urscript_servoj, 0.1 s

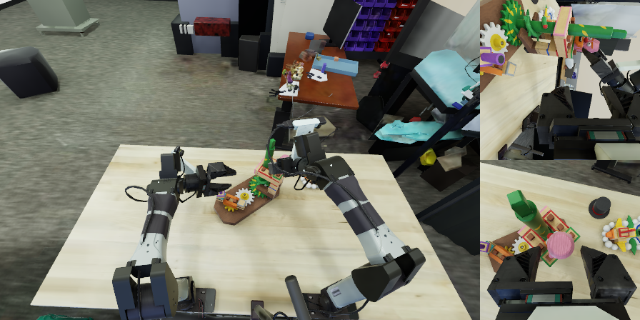R joints 23 93 100 -56 5 6, 416 -90 258, 64 18 -75, 26 -97 -1, 73. L joints 8 79 68 -38 69 -42, 335 117 277, 36 -89 -26, 10 -24 96, 57. Camera -58 76 865, 63 1 -78, 4 -100 2
servoj([0.4034, 1.6207, 1.7451, -0.9707, 0.0900, 0.1120]) # right
rq_move(55) # right
servoj([0.1369, 1.3767, 1.1825, -0.6683, 1.2127, -0.7364]) # left
rq_move(99) # left

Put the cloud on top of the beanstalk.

servoj([0.4097, 1.5789, 1.7919, -1.0952, 0.0930, 0.1203]) # right
rq_move(54) # right
servoj([0.1436, 1.3598, 1.1914, -0.6948, 1.2270, -0.7223]) # left
rq_move(97) # left
